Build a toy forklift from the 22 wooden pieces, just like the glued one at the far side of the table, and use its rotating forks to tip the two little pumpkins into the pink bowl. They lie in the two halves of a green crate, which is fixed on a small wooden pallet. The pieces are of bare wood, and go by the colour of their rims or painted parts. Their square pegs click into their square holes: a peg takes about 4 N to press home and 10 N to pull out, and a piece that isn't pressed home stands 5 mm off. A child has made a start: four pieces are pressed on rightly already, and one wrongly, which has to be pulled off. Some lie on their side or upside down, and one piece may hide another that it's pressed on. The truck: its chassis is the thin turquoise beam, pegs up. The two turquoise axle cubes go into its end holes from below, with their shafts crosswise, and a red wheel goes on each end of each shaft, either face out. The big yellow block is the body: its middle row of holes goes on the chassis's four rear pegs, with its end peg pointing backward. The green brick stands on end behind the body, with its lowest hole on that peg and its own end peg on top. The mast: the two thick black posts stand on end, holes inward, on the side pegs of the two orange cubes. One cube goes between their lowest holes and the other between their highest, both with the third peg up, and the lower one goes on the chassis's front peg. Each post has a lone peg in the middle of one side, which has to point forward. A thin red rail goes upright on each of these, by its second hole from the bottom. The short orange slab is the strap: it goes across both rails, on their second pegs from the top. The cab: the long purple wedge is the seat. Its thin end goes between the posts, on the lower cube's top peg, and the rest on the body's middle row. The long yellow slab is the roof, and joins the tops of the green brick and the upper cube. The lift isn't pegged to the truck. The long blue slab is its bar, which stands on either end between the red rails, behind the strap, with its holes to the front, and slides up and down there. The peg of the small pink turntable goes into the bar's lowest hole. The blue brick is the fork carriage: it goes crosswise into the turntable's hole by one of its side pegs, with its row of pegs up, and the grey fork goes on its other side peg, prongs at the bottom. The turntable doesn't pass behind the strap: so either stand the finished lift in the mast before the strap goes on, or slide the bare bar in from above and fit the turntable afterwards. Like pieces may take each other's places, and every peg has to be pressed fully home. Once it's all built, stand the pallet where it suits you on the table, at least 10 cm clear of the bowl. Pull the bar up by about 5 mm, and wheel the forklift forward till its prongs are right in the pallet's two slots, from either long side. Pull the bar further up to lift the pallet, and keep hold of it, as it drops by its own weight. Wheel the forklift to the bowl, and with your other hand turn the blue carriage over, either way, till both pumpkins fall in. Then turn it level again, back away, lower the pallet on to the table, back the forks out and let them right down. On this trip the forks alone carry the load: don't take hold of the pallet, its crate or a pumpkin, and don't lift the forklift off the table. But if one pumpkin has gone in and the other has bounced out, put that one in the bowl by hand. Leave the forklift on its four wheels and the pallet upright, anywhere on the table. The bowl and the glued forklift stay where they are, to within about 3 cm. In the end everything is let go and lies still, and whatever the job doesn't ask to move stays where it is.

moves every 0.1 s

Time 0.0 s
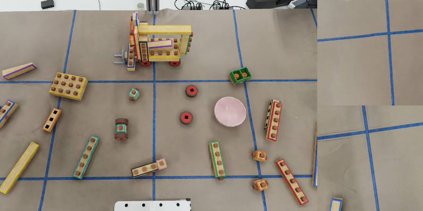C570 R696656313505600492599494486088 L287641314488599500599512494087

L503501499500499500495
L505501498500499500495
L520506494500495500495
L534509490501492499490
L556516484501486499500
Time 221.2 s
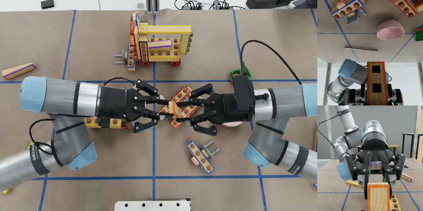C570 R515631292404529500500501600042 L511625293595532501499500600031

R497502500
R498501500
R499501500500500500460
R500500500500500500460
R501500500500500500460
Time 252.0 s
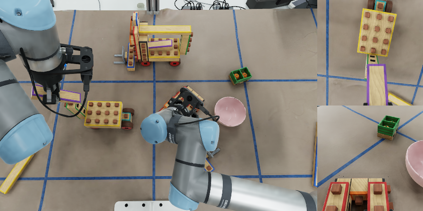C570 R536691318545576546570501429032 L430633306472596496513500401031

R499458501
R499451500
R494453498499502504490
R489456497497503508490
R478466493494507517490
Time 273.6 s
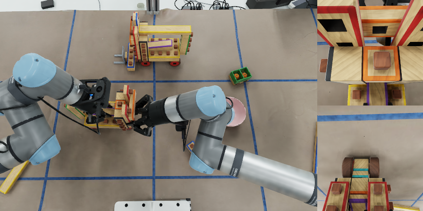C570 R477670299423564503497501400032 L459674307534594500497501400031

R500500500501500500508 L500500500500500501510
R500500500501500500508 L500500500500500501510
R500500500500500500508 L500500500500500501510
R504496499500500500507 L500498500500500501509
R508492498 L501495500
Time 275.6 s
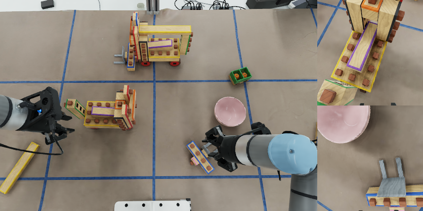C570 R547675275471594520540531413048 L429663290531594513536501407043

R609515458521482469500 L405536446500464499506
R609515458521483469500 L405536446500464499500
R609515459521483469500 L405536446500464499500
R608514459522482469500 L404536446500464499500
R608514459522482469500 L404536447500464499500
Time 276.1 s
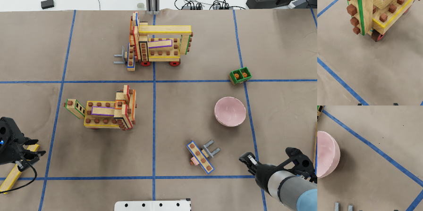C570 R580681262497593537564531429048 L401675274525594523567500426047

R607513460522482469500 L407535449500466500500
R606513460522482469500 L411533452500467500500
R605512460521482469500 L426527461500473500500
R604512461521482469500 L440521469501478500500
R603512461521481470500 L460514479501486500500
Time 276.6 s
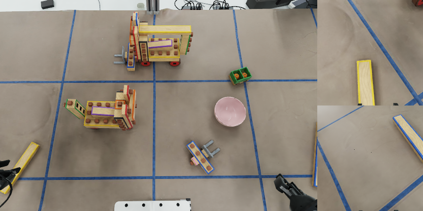C570 R610685250517581556582520446048 L378684261517594529586500449047

R602512462521481471500 L475508487501491500500
R592511467519483474500 L486504493500495500500
R581509471517485477500 L492502497
R559506480513489483500 L495501499
R540504485509492488500 L497501500
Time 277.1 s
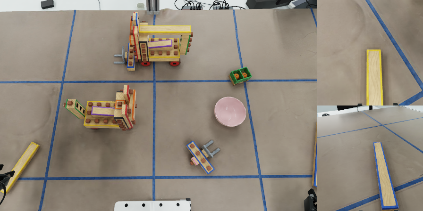C570 R640690240526561575593503464048 L372686258515594531590500456047

R523502491506495493500 L498500500
R513501495503497496500
R506501497
R503501498
R501501498
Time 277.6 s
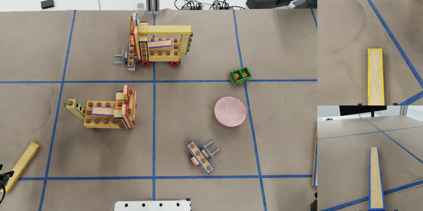C570 R645690238527557578595500468048 L372686258515594531590500456047

hold
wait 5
R502501507 L502506503
R504502513 L504512507
R509506527 L506524512
R514510540500500501500 L508535515
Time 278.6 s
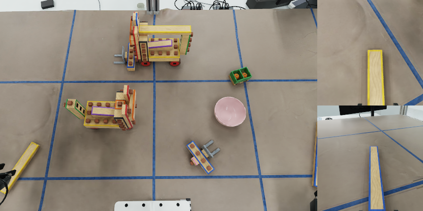C570 R645691239527557578595500468048 L372687259515594531590500456047

R513517537 L507538513
R511523530 L505538510
R507521520 L503529506
R504517512 L502520503
R502511506 L501512501
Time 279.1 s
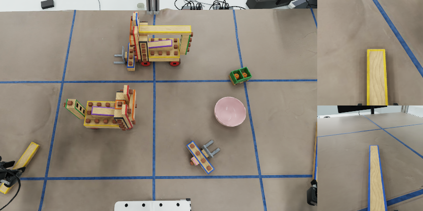C570 R648696248526558577595501468048 L374697262515594531590500456047

R501507503 L501507501
R500503502 L500504500
R500502501
hold
hold
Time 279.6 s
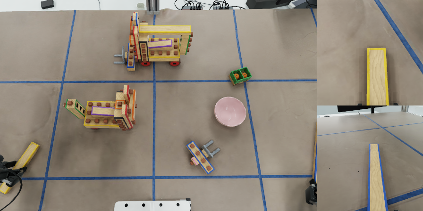C570 R648698248526558577595501468048 L374699262515594531590500456047

hold
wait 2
R500499501500500500460 L500499500500500500460
R500499500500500500460 L500499500500500500460
R500499500500500500460 L500499500500500500460
hold
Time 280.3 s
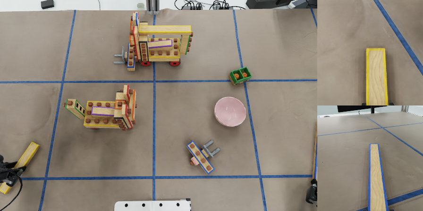C570 R648698249526557578595501468036 L374699262515594531590500456036

R500499500500500500464 L499499500500500500464
R500499500500500500469 L499500500500500500469
R500500500500500500469 L499500500500500500469
R501500500500500500469 L500500500500500500469
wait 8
R500494500
R500488500
R498473502
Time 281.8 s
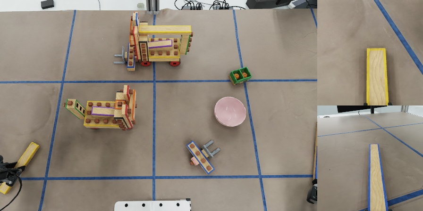C570 R649697249526557578595501467031 L374699262515594531590500456031

R496461504500499499490
R485453511499499494490
R475448519497499489490
R457445530495498481490
R443443541493498475490
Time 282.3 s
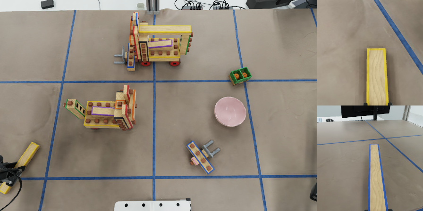C570 R643683253530557577595492469031 L374699262515594531590500456031

R430442550489498471490
R421440557486498468490
R416438563483497468490
R413437567482497468490
R412436569480497469490
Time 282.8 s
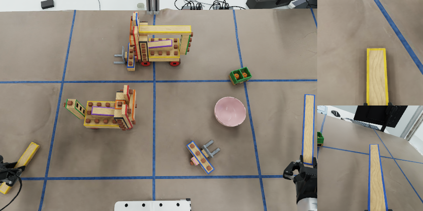C570 R623669266545554571588461473031 L374699262515594531590500456031

R412435570478497470490
R412434569476496471490
R412434568474496473490
R412434564473496475490
R412434561472496476490
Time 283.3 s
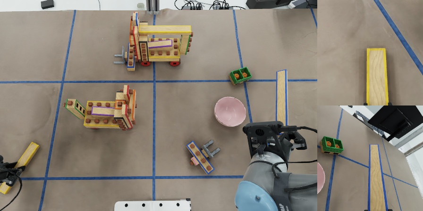C570 R594649288561554559570430492031 L374699262515594531590500456031

R412434555471495479490
R411434550470495480490
R411434543469494483490
R411434537468493484490
R411434530467492486490
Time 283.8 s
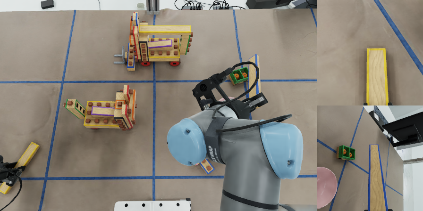C570 R570633301569556546556418516031 L374699262515594531590500456031

R411434523467492488490
R411434516467490490490
R411435510467490492490
R411435504467488494490
R411435499467487495490
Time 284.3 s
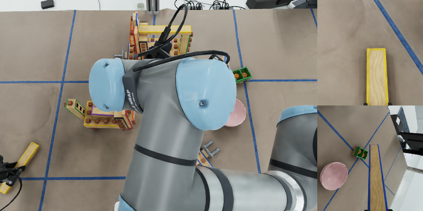C570 R540612306572562531542425552031 L374699262515594531590500456031

R411436495467486497490
R411436491467485499490
R411436489468484501490
R410436487468482502490
R410436487469481503490
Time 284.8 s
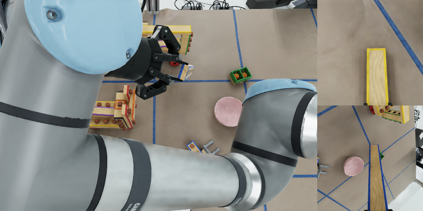C570 R513594304569570520530448580031 L374699262515594531590500456031

R410436488470480504490
R411437490471478506490
R413438492473477507490
R423445494477479507490
R433453495480481506490
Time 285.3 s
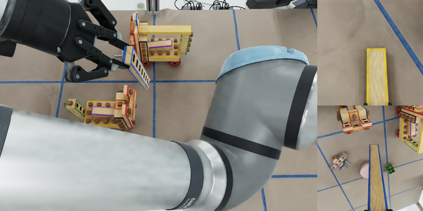C570 R489578301562577513514473595031 L374699262515594531590500456031

R451475495486486505490
R467494496490491503490
R480509497494495502490
R489519498497497501490
R494517498
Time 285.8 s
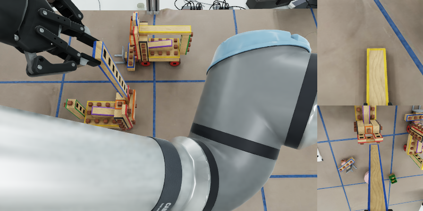C570 R477575300558581510504485599031 L374699262515594531590500456031

R497514499
R499509500
R500505500
hold
hold
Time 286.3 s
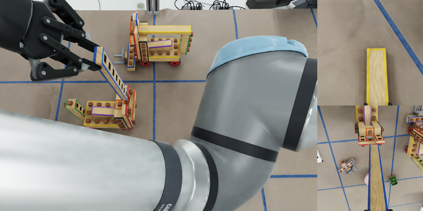C570 R477578300558581510503486599031 L374699262515594531590500456031

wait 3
R499501500
R499503500
R499508500
R499513499500500501490
R499514499
R499513499
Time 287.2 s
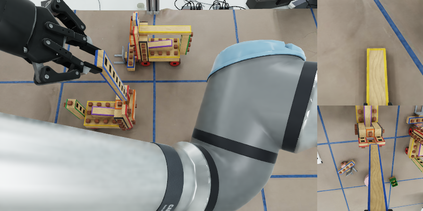C570 R477580299558581510503486599031 L374699262515594531590500456031

R500509499
R500505500
R500503500
hold
hold
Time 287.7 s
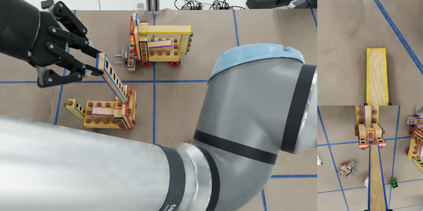C570 R476582299557582510503486599031 L374699262515594531590500456031

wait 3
R500501500
R500502500
R500504500
R500507500
R500506500
R500505500
R500503499
R500501498
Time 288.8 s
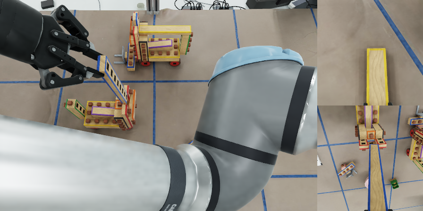C570 R476584299557581510503486599031 L374699262515594531590500456031

R500500497
R500500496
R500499496
R500499497
R500499499
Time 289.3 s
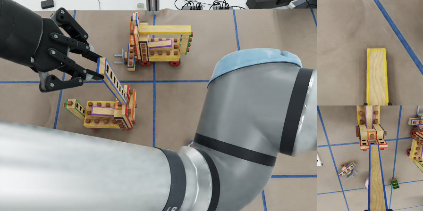C570 R476584298557582510503486599031 L374699262515594531590500456031

R500499501499500500490
R501499506497500500490
R501499510495500500490
R501499516493500500490
R501498519491500501490
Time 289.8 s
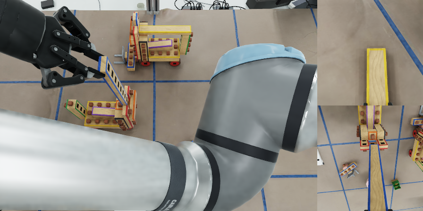C570 R477585300557582507503489599031 L374699262515594531590500456031

R500497520491500501490
R500497520490500501490
R500497517492500501490
R500497514494500500490
R500497509496500500490
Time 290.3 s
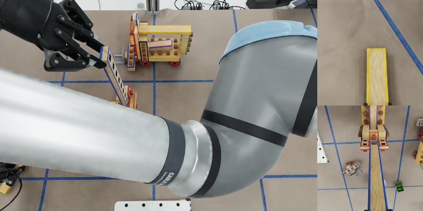C570 R477585305557582500503498600031 L374699262515594531590500456031

R500498506
R500502504
R499505503
R499511502
R500516502
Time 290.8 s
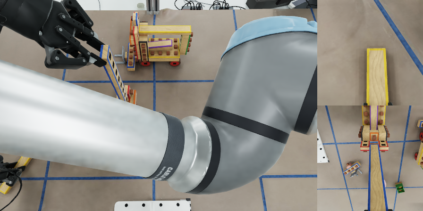C570 R477586306557582499503500600031 L374699262515594531590500456031

R501519502
R500521501
R500518501
R500514500
R500510500
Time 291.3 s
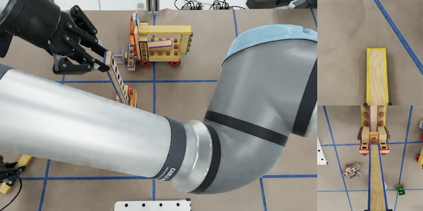C570 R477592307557582498503500600031 L374699262515594531590500456031

R500506500
R500503500
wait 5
R501499500
R502500500
R503500500
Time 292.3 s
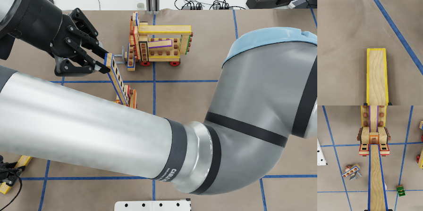C570 R477593307557582499503500600031 L374699262515594531590500456031

R504500500
R503501500
R503501500
R502502501
R501504501
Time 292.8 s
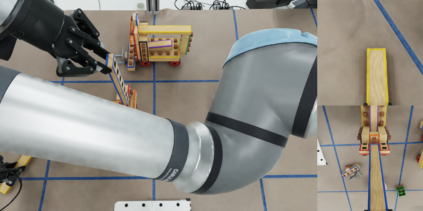C570 R477594307557582499503500600031 L374699262515594531590500456031

R501506501
R500509501
R500511500
R500511500
R499512500
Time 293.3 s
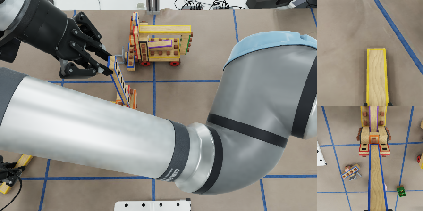C570 R478596307557582498503500600031 L374699262515594531590500456031

R499510500
R499508500
R499509500
R500510500
R500517500
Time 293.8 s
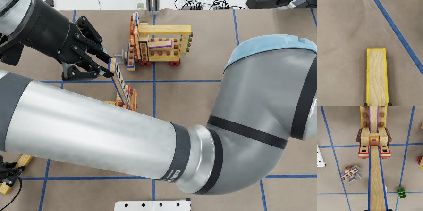C570 R478599307557582498503500600031 L374699262515594531590500456031

R500523500
R500530500
R500535500
R500539500
R500541500
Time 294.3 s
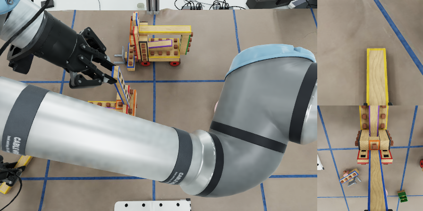C570 R478607307557582499503500600031 L374699262515594531590500456031

R500542500
R500543500
R500543500
R500543500
R500543500
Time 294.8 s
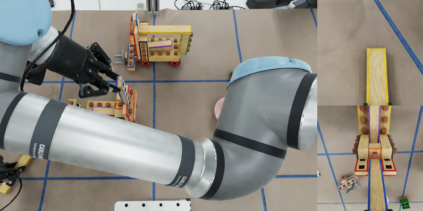C570 R478618307557582499503500600031 L374699262515594531590500456031

R500542500
R500539500
R500535500
R500530500
R500527499
